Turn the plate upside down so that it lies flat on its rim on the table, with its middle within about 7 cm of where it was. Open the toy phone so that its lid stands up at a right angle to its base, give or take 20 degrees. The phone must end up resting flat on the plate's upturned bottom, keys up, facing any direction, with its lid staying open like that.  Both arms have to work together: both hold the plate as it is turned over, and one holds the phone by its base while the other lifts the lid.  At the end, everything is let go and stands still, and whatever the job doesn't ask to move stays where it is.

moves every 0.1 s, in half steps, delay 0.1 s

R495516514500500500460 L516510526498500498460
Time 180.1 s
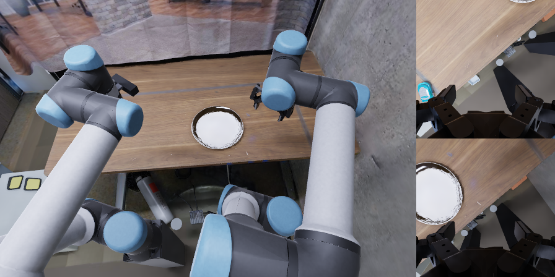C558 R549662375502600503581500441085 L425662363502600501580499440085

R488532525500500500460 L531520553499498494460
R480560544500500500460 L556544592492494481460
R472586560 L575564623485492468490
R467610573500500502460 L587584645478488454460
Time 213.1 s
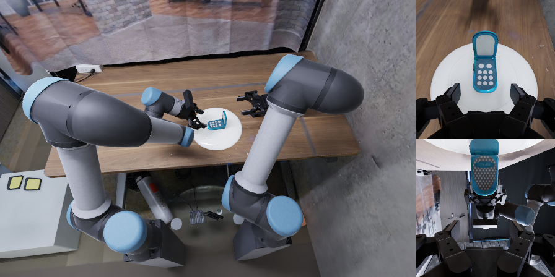C558 R530700417402498481519500402072 L491716410569572513519500402072

done
